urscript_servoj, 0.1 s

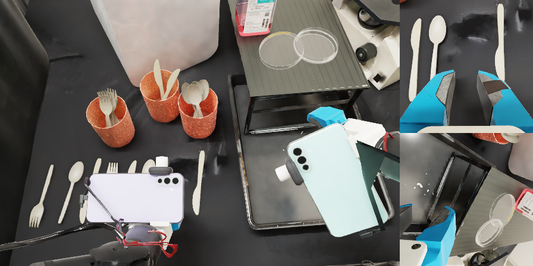R joints 10 48 -48 0 58 31, 261 -234 195, 62 10 -78, 70 37 60, 45. L joints -77 73 -36 35 54 44, 181 73 49, 48 -7 -87, -13 -99 1, 30. Camera 3 -7 715, 46 -1 -89, -7 -100 -3
servoj([0.1713, 0.8313, -0.8369, 0.0003, 1.0137, 0.5371]) # right
rq_move(174) # right
servoj([-1.3437, 1.2797, -0.6358, 0.6118, 0.9358, 0.7616]) # left
rq_move(200) # left

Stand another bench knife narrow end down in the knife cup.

servoj([-1.1229, 1.4513, -0.9705, 0.3555, 1.0308, 1.1608]) # left
rq_move(201) # left
